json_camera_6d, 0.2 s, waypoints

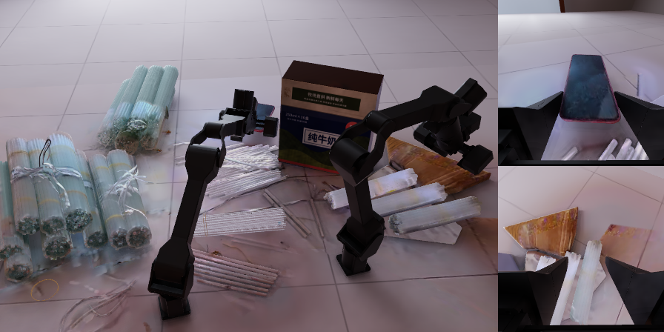R 512 -15 1233, 45 49 75, 56 50 -66, 58. L 14 -140 1620, 23 -12 97, 97 16 -21, 76. Camera 945, 0 -79 -62
{"right": {"position": [0.512, -0.015, 1.233], "rotation": [0.698, -0.714, 0.050, 0.560, 0.501, -0.660], "gripper": 0.058}, "left": {"position": [0.014, -0.140, 1.620], "rotation": [0.127, -0.980, -0.151, 0.965, 0.157, -0.210], "gripper": 0.076}}

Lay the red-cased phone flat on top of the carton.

{"right": {"position": [0.512, -0.015, 1.233], "rotation": [0.698, -0.715, 0.049, 0.560, 0.501, -0.660], "gripper": 0.058}, "left": {"position": [0.013, -0.142, 1.618], "rotation": [0.126, -0.979, -0.163, 0.965, 0.159, -0.208], "gripper": 0.064}}
